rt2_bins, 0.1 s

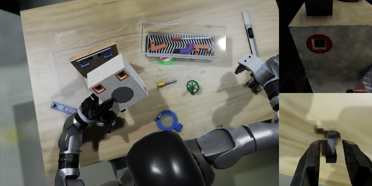R 91 -412 19, -7 -1 -100, 27 -96 -1, 28. L 254 32 166, 16 -86 49, 80 -18 -57, 60. Camera 100 19 931, 15 -8 -99, -46 -89 0

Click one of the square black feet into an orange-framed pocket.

0 128 128 126 128 128 128 168 128 128 128 128 128 128 197
